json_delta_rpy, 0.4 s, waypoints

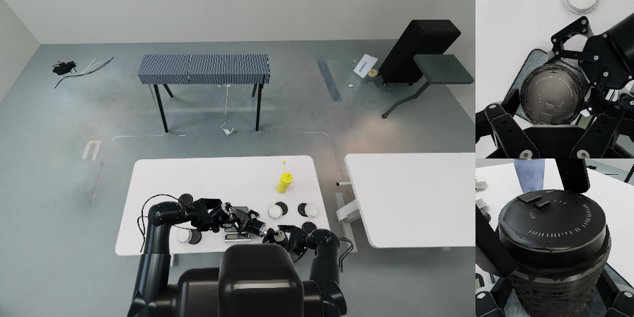R 346 -13 62, 45 77 -44, 86 -50 1, 86. L 345 -13 131, 20 -34 -92, -87 -49 0, 87. Camera 56 4 1252, 49 -1 -87, -2 -100 1

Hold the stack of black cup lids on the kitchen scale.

{"right": {"position": {"x": -27.2, "y": -153.5, "z": 14.1}, "rotation": {"roll": -13.4, "pitch": 8.9, "yaw": -4.6}, "grip": 1.00}, "left": {"position": {"x": -16.5, "y": 34.7, "z": -33.4}, "rotation": {"roll": -19.7, "pitch": -10.5, "yaw": 2.3}, "grip": 1.00}}
